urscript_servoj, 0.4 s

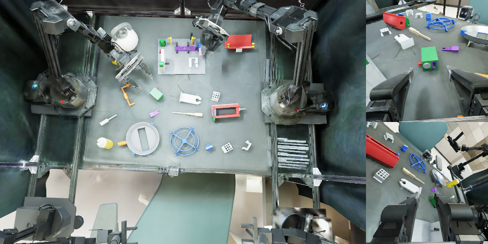R joints -50 28 2 58 103 1, 151 -107 166, -88 32 -34, -1 71 70, 25. L joints 51 26 51 94 -75 -13, 58 143 44, -62 -74 -26, -76 65 -3, 57. Camera -291 -28 1016, 18 0 -98, 4 -100 0
servoj([-0.8790, 0.4942, 0.0364, 1.0106, 1.7964, 0.0245]) # right
rq_move(157) # right
servoj([0.8836, 0.4472, 0.8883, 1.6423, -1.3138, -0.2198]) # left
rq_move(25) # left

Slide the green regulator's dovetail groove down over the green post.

rq_move(156) # right
servoj([0.8850, 0.4665, 0.8910, 1.6356, -1.3158, -0.2236]) # left
rq_move(24) # left
